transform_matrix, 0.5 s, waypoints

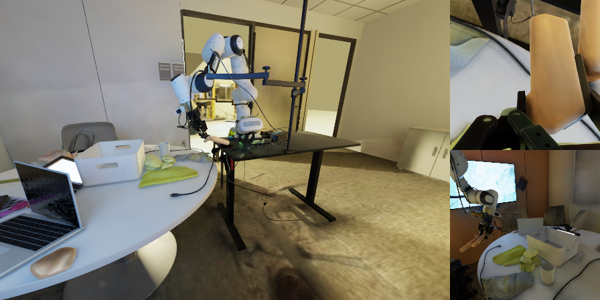R 366 254 243, -39 -9 -92, -38 92 7, 57. Camera 519 1218 445, -28 -91 -30, -96 29 0
matrix: -0.839 -0.383 -0.386 0.366 -0.377 0.921 -0.095 0.254 0.392 0.066 -0.918 0.243; gripper: 0.057

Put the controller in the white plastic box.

matrix: -0.518 -0.848 -0.110 0.493 -0.854 0.520 0.013 0.222 0.046 0.101 -0.994 0.287; gripper: 0.017
